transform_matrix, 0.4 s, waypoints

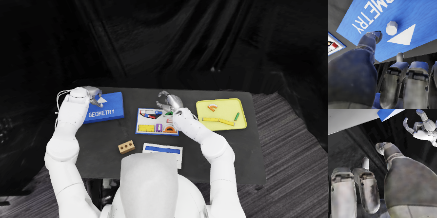R 643 -2 105, 37 78 -50, -93 33 -17, 29, tips -45 -78 198, -43 -113 198, -22 -77 99, -3 -78 93, 16 -85 82. L 641 364 98, 0 0 -100, 99 16 0, 50, tips -53 63 200, -53 123 199, -28 75 100, -8 77 94, 9 86 86. Camera 78 -28 1154, 43 -1 -90, -1 -100 0
right matrix: -0.034 -0.928 0.370 0.643 -0.524 0.332 0.784 -0.002 -0.851 -0.168 -0.498 0.105; gripper: 0.029; thumb: -0.045 -0.078 0.198; index: -0.043 -0.113 0.198; middle: -0.022 -0.077 0.099; ring: -0.003 -0.078 0.093; little: 0.016 -0.085 0.082
left matrix: -0.155 0.988 -0.005 0.641 0.988 0.155 0.003 0.364 0.004 -0.004 -1.000 0.098; gripper: 0.050; thumb: -0.053 0.063 0.200; index: -0.053 0.123 0.199; middle: -0.028 0.075 0.100; ring: -0.008 0.077 0.094; little: 0.009 0.086 0.086

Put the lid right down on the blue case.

right matrix: -0.035 -0.928 0.371 0.643 -0.524 0.333 0.784 -0.002 -0.851 -0.167 -0.498 0.105; gripper: 0.031; index: -0.043 -0.112 0.197
left matrix: -0.154 0.988 -0.006 0.636 0.988 0.154 0.003 0.364 0.004 -0.005 -1.000 0.086; gripper: 0.034; thumb: -0.050 0.071 0.198; index: -0.051 0.115 0.197
